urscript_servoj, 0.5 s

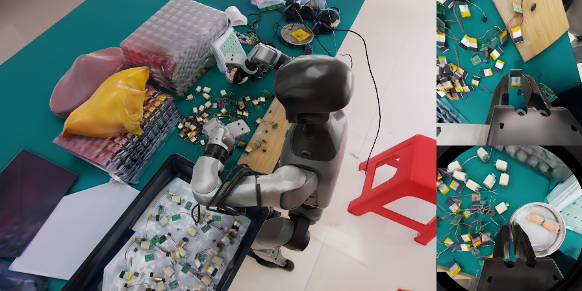R joints -35 -51 -5 4 6 73 52, 309 -306 59, 47 11 -87, 24 -97 1, 4. L joints -91 40 -79 -18 -19 46 -66, 212 -2 71, -17 -23 -96, -81 59 1, 20. Camera 62 418 867, 20 -47 -86, -92 -40 0
servoj([-0.6070, -0.8895, -0.0946, 0.0661, 0.1046, 1.2826, 0.9050]) # right
rq_move(244) # right
servoj([-1.5797, 0.6973, -1.3753, -0.3116, -0.3311, 0.8087, -1.1537]) # left
rq_move(194) # left

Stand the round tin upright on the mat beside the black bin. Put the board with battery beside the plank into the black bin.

servoj([-0.5247, -0.9158, -0.0310, -0.1524, 0.1363, 1.2526, 0.9754]) # right
rq_move(255) # right
servoj([-1.6828, 0.7866, -1.2349, -0.3451, -0.4365, 0.8800, -1.2707]) # left
rq_move(232) # left
